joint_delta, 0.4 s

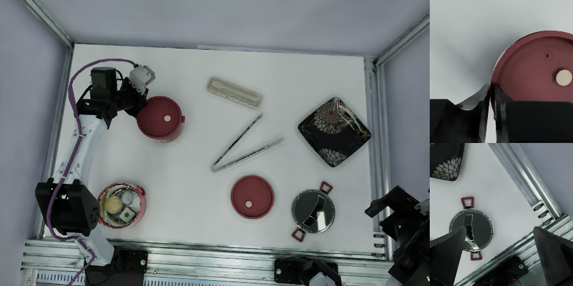R joints -36 61 71 -62 0 0, 200 -449 255, 51 -37 -78, -58 -81 0, 89. L joints -1 122 100 -36 26 31, 512 248 112, 49 -44 -75, -64 -77 3, 8. Camera 197 -1 1009, 21 1 -98, 6 -100 0

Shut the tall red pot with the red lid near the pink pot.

R500500500500500500501 L499501487515498499492
